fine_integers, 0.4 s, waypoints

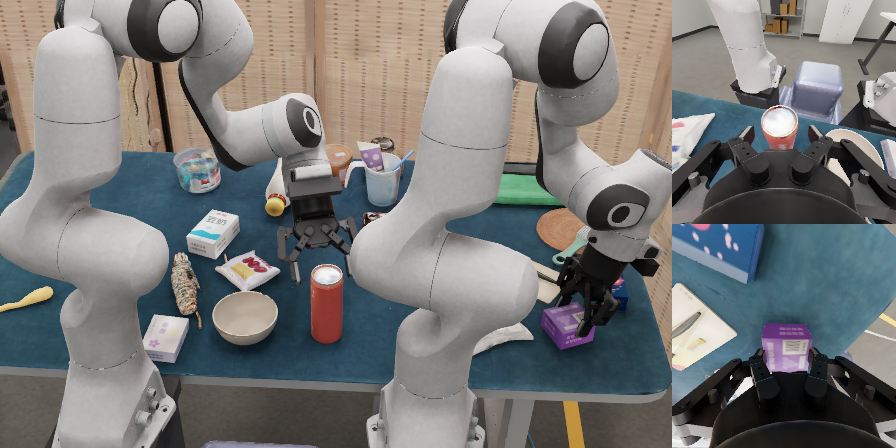R 263 -504 45, -16 28 -95, -90 -44 2, 58. L 230 -60 127, -73 -25 -63, -32 95 -1, 85. Camera -871 -207 1088, 79 9 -61, 11 -99 0
26317,-50356,4465,-25066,15689,4291,5763,23040,-5992,12740,3638,-22340,1810,8495

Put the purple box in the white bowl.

27540,-47823,12671,-25485,14985,4139,1767,27713,-3918,16517,3549,-22480,1648,8455
